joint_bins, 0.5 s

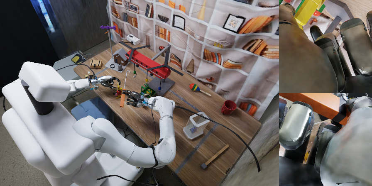R joints -8 -62 -59 -111 97 -59 20, 364 26 248, -53 83 19, -6 -25 97, 13, tips -39 -150 239, -39 -173 240, -18 -139 143, 9 -133 147, 29 -139 138. L joints 90 44 0 -107 -2 -20 -1, 428 185 116, 23 -91 -34, 97 24 0, 33, tips -14 153 233, -15 193 232, 1 151 133, 23 148 131, 42 154 122. Camera -56 -562 1185, 42 43 -80, 72 -70 0

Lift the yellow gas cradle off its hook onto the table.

146 122 122 142 74 121 181 0 128 128 128 128 128 128 128 128 128 128 128 128 128 128 128 144 136 107 124 114 123 120 96 128 128 128 128 128 128 128 128 128 128 128 128 128 128 128
